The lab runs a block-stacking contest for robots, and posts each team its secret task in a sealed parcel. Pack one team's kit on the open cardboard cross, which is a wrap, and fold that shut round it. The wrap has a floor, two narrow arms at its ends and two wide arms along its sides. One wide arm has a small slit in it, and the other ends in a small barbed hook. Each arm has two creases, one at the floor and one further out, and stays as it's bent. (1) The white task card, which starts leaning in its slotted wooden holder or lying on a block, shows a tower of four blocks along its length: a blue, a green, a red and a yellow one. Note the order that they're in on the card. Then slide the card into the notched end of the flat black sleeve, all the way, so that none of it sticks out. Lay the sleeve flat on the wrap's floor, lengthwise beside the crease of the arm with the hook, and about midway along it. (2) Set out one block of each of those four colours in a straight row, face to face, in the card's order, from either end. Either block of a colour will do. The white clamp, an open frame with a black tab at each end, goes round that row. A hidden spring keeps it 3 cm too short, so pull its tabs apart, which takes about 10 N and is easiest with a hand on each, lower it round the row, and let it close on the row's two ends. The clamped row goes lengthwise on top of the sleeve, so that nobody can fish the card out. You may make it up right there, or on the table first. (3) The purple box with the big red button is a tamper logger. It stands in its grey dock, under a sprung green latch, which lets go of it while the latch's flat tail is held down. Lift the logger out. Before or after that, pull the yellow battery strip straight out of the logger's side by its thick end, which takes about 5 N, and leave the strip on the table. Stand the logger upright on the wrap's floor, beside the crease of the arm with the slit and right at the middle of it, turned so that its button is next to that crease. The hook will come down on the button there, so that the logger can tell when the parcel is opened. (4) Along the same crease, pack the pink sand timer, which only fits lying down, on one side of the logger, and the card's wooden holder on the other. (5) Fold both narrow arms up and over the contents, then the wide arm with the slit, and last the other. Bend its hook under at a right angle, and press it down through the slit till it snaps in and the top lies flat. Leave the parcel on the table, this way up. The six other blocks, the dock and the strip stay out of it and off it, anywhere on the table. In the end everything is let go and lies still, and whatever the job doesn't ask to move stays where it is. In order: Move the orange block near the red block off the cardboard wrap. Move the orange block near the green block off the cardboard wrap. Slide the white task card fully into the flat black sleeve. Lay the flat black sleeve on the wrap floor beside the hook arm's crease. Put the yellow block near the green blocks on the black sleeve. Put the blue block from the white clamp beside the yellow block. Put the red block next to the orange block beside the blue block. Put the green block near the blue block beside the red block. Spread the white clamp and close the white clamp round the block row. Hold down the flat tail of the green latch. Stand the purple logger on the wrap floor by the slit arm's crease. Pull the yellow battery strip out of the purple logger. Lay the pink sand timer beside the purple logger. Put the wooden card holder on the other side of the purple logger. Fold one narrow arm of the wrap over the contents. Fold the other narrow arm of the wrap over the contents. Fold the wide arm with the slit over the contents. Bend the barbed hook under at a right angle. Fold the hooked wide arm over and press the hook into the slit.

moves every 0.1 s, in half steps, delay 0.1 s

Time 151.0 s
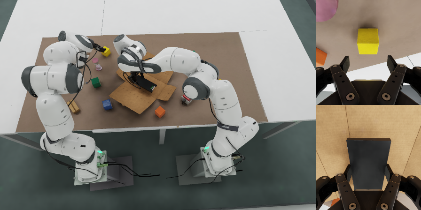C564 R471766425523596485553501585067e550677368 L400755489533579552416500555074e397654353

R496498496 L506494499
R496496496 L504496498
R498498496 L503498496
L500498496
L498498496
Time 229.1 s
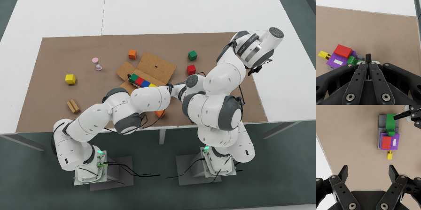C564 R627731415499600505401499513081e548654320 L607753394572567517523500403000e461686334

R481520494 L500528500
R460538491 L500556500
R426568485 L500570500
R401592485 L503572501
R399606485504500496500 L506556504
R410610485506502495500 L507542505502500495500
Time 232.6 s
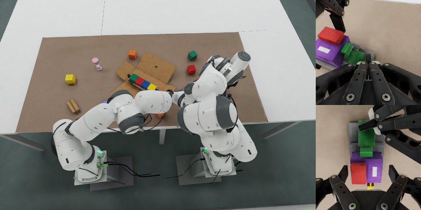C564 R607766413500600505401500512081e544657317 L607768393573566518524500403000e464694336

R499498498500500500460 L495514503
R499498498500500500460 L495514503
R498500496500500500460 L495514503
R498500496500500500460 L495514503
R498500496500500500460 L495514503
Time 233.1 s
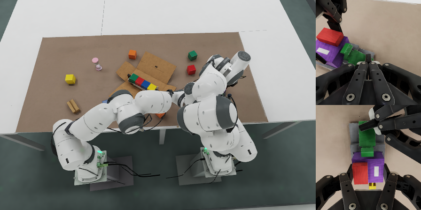C564 R608766413501600505401500512059e544657316 L607768393573566518524500403000e464694336

L495514503
L495514503
L495514503
L495514503
L494514501
L496514500
L496514500
L496514500
R501482497 L496514500
R501464497 L496514500
R501444497 L496514500
R501430497 L494514501
R504414498 L496494500
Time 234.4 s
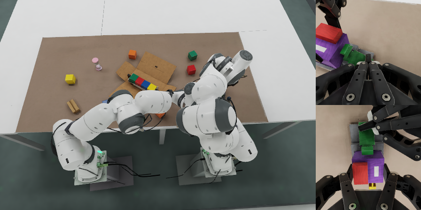C564 R607762412498600507401498513059e543658314 L607768393573566518524500403000e464694336

R509402500495498494490 L497472499
R514398511496488491490 L487448495
R516400519496476491490 L475422490498500501500
R511392526498456492490 L454402485
R505384533496440493490 L435392477
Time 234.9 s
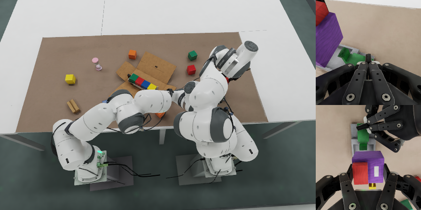C564 R604745413497600507400497504059e541661308 L608764395574564519524501403000e463692337

R478400536497432495490 L418404460497504504540
R452422539497428495490 L408416450497506504540
R422456541496426496490 L387424435498510501540
R404482541496424496490e564450490 L371428425498512501528
R395494541494424496490e571446498 L357426419498512501516
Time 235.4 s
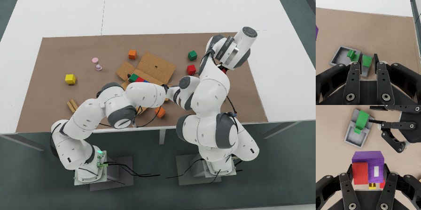C564 R592730417497600507408500462059e544659303 L599750392576563517522500402030e454677338

R390500544494422496490 L347426417501512502500
R387502547496428496490 L342428416501514502500
R387502552496432497490 L341434414504514503500
R384500549498446496490 L339442415504514504500
R377498545498458496490 L341452418504512504500
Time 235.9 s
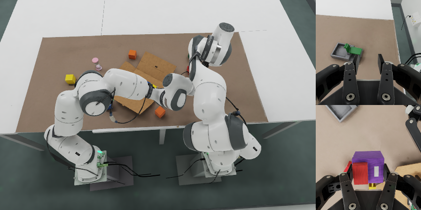C564 R566730419495600504434499425059e550655298 L581735381580559509513498401040e432660344

R390496539501472497490 L342462420505512506500
R402496537501482497490e538468537 L342472420506512508500
R443494537502492499490e537468538 L345488432506512508500
R476494537 L377516445506510513500
R502494539 L378530451506512513500
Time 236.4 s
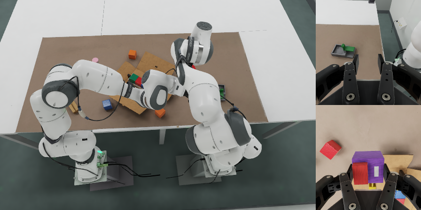C564 R545730420496600502448500414059e551654298 L559718372585553503505498400040e406650345

R515494539 L374540462503518510500
R515494539 L361536468501526506500
R516494537 L345538490498536501500
R512496532 L336536503495544494500
R508500521 L329538516492552488500
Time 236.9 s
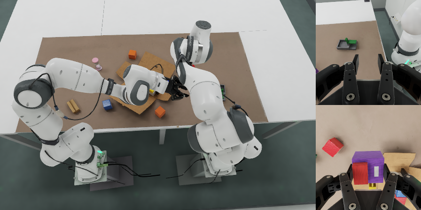C564 R545729422497600504448502414059e553652300 L538715375584554498496504400040e383650344

R504504513 L327538517488558484500
R503506505 L345538517485558483500
R500506500 L365540520485556483500
R498504496 L410538531485550487500
R500502496 L452536544487544491500
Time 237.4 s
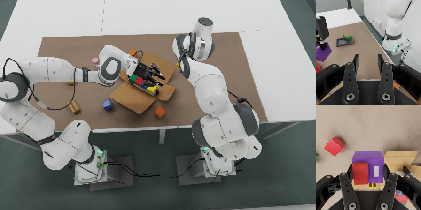C564 R545729425494600502448499415059e557649304 L506715391586543473468504405040e351668352

R502500495 L505534560488538499500
R504498496 L546534571490532503500
R505498497 L590532583494526505500
R505498497 L619528591495522507500
R505498497 L632524595495520507500
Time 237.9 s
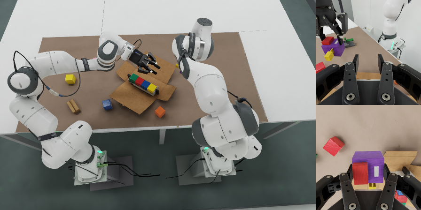C564 R545730425495600502448499415059e556649304 L503716412584536460456504410040e354681365

R505498497 L637522600495520507500
R505498497 L621518585495518507500
R504500496 L607516572494516505500
R504502496 L576512532492512506500
R504504496 L549508500492512506500
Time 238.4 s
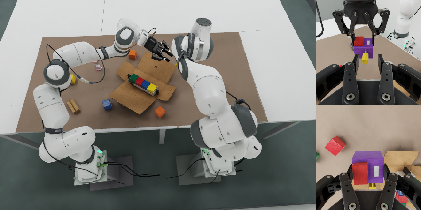C564 R545729425496600503448501415059e555650303 L522718435582537456452504413040e380689379

R503504496 L530504474494510505500
R501502497 L519502462495510507500
L518500455496510509500
L520500450496512509500
L521500456497510508500
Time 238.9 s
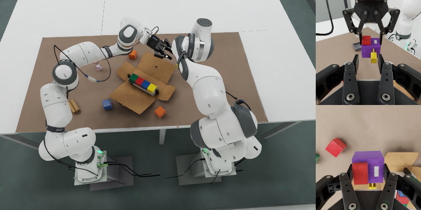C564 R546729425496600503447501415059e555650303 L524719438582535454450502413040e386693382

L517498471501506506500
L510498484503502505500
hold
L493502504
L491506504
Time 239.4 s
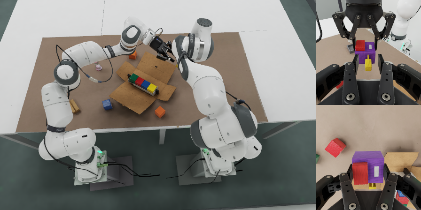C564 R546729424496600503447500415059e555650303 L528718433579537451447500415040e389692381

L493506504
L495504503
hold
hold
hold
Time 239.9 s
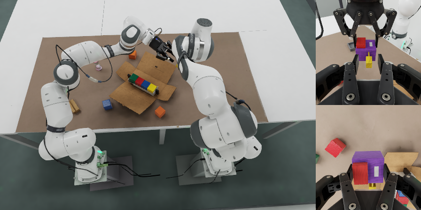C564 R546729424496600503447500415059e555650303 L527719434579538452448500415040e389691381

L500498496
L500498496
L515518486
L530538476
L541552471
L549560473
L550554480502496495500
L547548483501496493500
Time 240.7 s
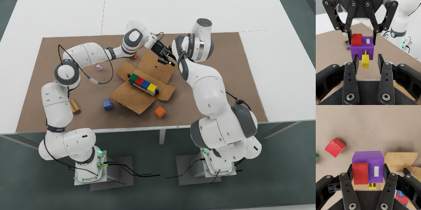C564 R546729424496600503448500415059e555650303 L530726429577539450447498415040e389692381

L536532491501496493500
L526520498501498493500
L518510505501498493500
L514506506502498495500
L514504506502498495500
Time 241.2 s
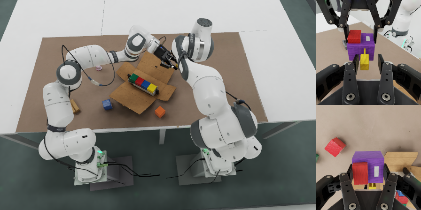C564 R546729424496600503448500415059e555650303 L533730427578539451447498415040e390693382

L514504506502498495500
L514504506502498495500
L513504503
L510502502
L505500502
L501496502
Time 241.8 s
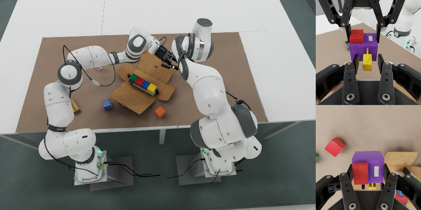C564 R546729424496600503448500415059e555650303 L535731428579537452448500415040e391695383

L499494503
L499494503
L499494503
L497498504
hold
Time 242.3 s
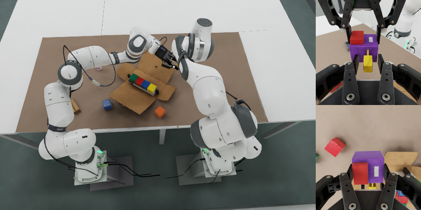C564 R546729424496600503448500415059e555650303 L535731428580537452448501415040e391695383

hold
hold
hold
hold
L499500498498500501460
L499500498498500501460
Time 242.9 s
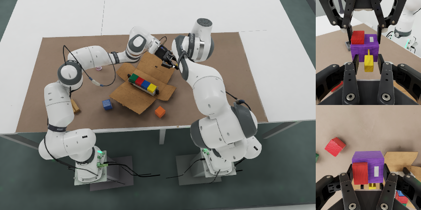C564 R545729424496600503448500415059e555650303 L535731428580537452448501415040e391695383

L499500498498500501460
L499500498498500501475
L499500498498500501485
L499500498498500501485
L499500498498500501485
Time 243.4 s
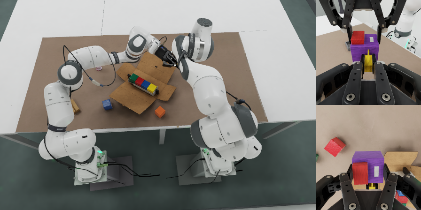C564 R545729424496600503448500415059e556650303 L535731428580537452448501415016e391695383

hold
hold
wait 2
L484500508
L470500517
L455500527
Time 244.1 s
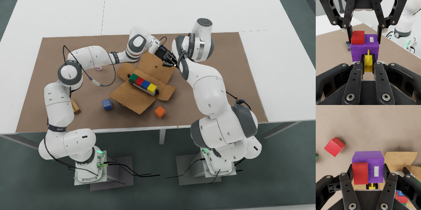C564 R545729424495600503448500415059e556650303 L535731428579537452448500415016e391695383

R504502500 L444502535
R511504499 L436504543
R517506498 L428506549
R524508495499502494490 L415510562
R531510491498504492490 L401514576504494500490
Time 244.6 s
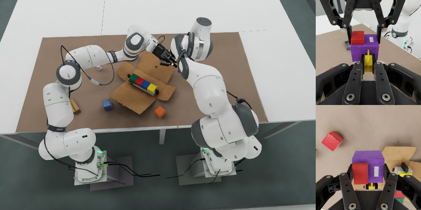C564 R541728426492600504449499414059e556650303 L531729429579536450447499415016e389695383

R539512489497504490490 L414544610504480500490
R550514484494504487490 L428574643504466500490
R558516478493504486490 L445608677505450502490
R552514474491504487490 L464632701508438503490
R531512478495500489490 L493632684506438499490
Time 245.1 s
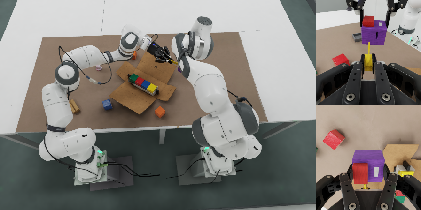C564 R542728426491600503448498415059e557649304 L522737445584537460458497409016e386699383

R520506490502500490490 L526616650505444497490
R512504496503500492490 L544608639507448496490
R506500499504500494490 L550604641508448498490
L540596621506456499490
L530590601506464499490
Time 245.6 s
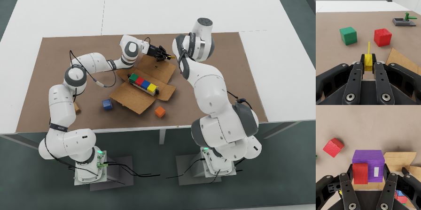C564 R546729424495600501448499415059e556650303 L524761471592537492492498400016e390711386

L516570568504476500490
R498502505 L508554547506486499490
R498502505 L501530533507492501490
R498502505 L498522523507494501490
R498502505 L498524519507496501490
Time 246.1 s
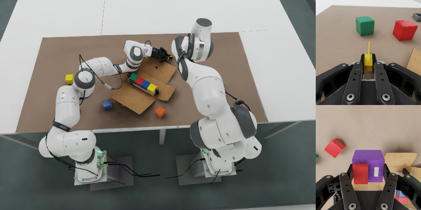C564 R546729424497600502447500415059e555650302 L527770480593537502504497400016e398719386

R498502505 L499524516507496501490
R497502504 L499524516507496501490
R497502504 L499524516507496501490
R497502504 L499524516507496501490
R496502502 L499524512
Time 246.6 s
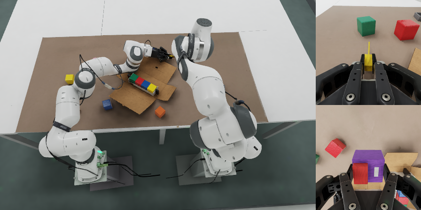C564 R546729424497600503447501415059e555650302 L527770481593537503504499400016e398719386

R496502502 L501522506
R496502502 L501522502
L502522499
L501522497
L501522497
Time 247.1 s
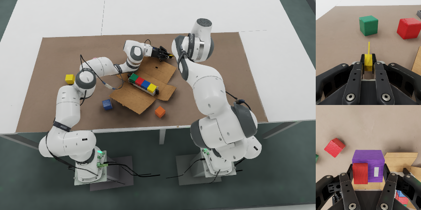C564 R546730424496600502448500415059e555650303 L527770482593537505505501400016e399719386

L501522497
L503522496
L501522497
R498496501 L501522497
R498496501 L503522496
R472506507 L501512497
R444516512 L498502501500500500490
R401532520 L500502500500500500518
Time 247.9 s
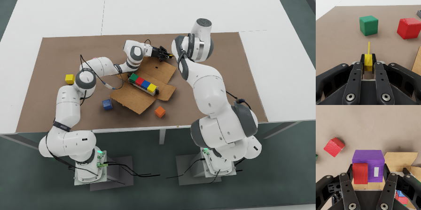C564 R544730425496600502448500415059e555650304 L527770482593537505505501400016e399719386

R368542526 L500504500500500500518
R347546529 L499504498500500500518
R341546530498504505490 L499504498500500500512
R340544533499504507490e479510575 L495482498
R342542534497504508490e468522574 L492460497
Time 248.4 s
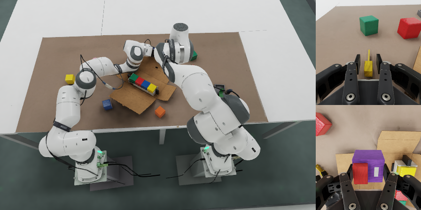C564 R521740429499600503449503414059e552652312 L527770483593537505505502400034e399719386

R342540534497504508490 L485424496e477444498
R342540534497504508490 L479388493e467422496
R361536531498504505490 L468352489498504501534
R381538530 L459322485498506505534
R425532524501506497490 L416344461496516529534
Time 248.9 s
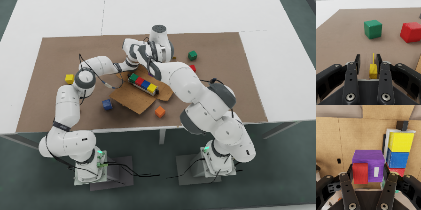C564 R492747433494600502450499413059e545656323 L525764486593536508507503400040e398715386

R459526516500506496490 L373382438494524552522
R482518509500506496490 L332426423494530574510
R490510503498506496490 L303460417497532589500
R491504500497506499490 L291476416501530596500
R491502500 L290482419505528596500
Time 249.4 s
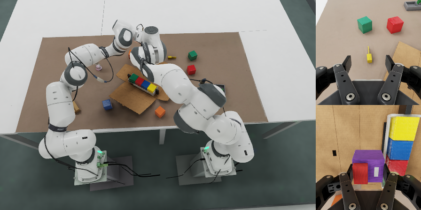C564 R486750436496600503450501414059e540661326 L505750482580560496490505401068e392696383

R495502503 L294486419510526596500
R497504504 L294486419513524594500
R500504504 L290486419518522594500
R501504502 L284484420519522593500
L276482417524522593500
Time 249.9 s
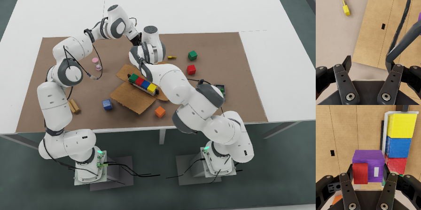C564 R485751436496600502448500415059e539663326 L474750475539592492468506405068e391678374

L269480416527522591500
R501496497 L262480413532522591500
R501496497 L257480411536522590500
R500496496 L254482410541520587500
R500498496 L253482408544520585500
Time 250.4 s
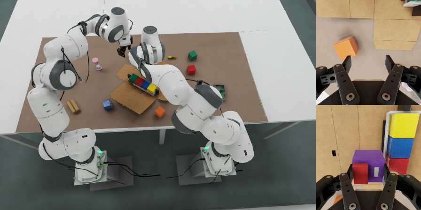C564 R485751436496600503447501415059e538664326 L444750470493599510448505415068e391661360

R497498495 L251482403548520583500
R497498495 L252480400551518580500
R497498495 L278480400545510567500
R500498496 L306480402540504554500
R500498496 L357478415528496538500
